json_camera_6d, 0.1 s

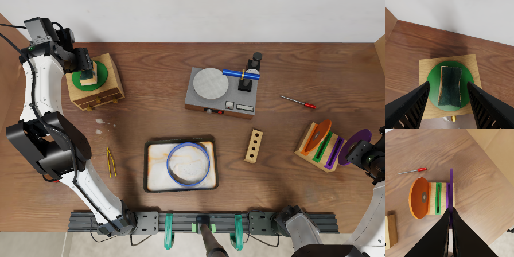R 497 69 617, 35 -15 92, 83 52 -22, 5. L -402 -234 739, -14 -25 96, 97 -23 8, 66. Camera 786, 0 -34 -94
{"right": {"position": [0.497, 0.069, 0.617], "rotation": [0.444, -0.841, -0.307, 0.826, 0.518, -0.224], "gripper": 0.005}, "left": {"position": [-0.402, -0.234, 0.739], "rotation": [-0.200, -0.940, -0.276, 0.970, -0.230, 0.082], "gripper": 0.066}}

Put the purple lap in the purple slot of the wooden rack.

{"right": {"position": [0.499, 0.067, 0.627], "rotation": [0.454, -0.837, -0.306, 0.832, 0.521, -0.191], "gripper": 0.000}, "left": {"position": [-0.402, -0.234, 0.739], "rotation": [-0.198, -0.941, -0.276, 0.970, -0.228, 0.080], "gripper": 0.067}}
